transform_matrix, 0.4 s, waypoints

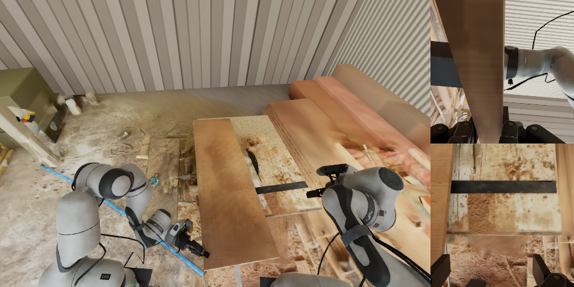R 358 -502 363, 33 7 -94, 20 -98 0, 88. L 136 -14 94, -41 -91 2, 8 -1 100, 25. Camera -49 -44 1112, 68 2 -74, 6 -100 2
right matrix: 0.921 0.202 0.334 0.358 0.190 -0.979 0.067 -0.502 0.341 0.002 -0.940 0.363; gripper: 0.088
left matrix: 0.909 0.084 -0.409 0.136 -0.409 -0.012 -0.912 -0.014 -0.081 0.996 0.023 0.094; gripper: 0.025

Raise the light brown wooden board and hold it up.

right matrix: 0.920 0.204 0.335 0.359 0.191 -0.979 0.072 -0.502 0.343 -0.002 -0.939 0.362
left matrix: 0.903 0.109 -0.417 0.132 -0.423 0.046 -0.905 -0.021 -0.079 0.993 0.087 0.125; gripper: 0.000
